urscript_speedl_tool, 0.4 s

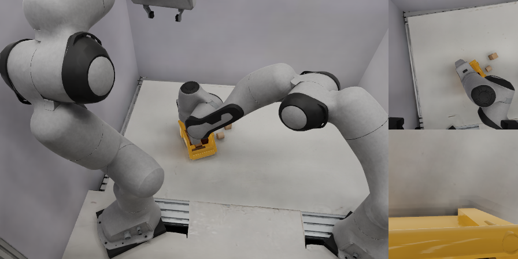R -28 946 848, -3 99 14, -32 -14 94, 22. L -96 431 876, 0 100 0, 97 -1 -26, 78. Camera 993, 0 74 67, 100 0 0

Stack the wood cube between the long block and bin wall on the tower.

speedl(in_tool([0.000, 0.002, -0.006, 0.00, -0.01, 0.00]), a=5) # right
rq_move(115) # right
speedl(in_tool([0.000, 0.000, 0.000, 0.00, 0.00, 0.00]), a=5) # left
rq_move(1) # left
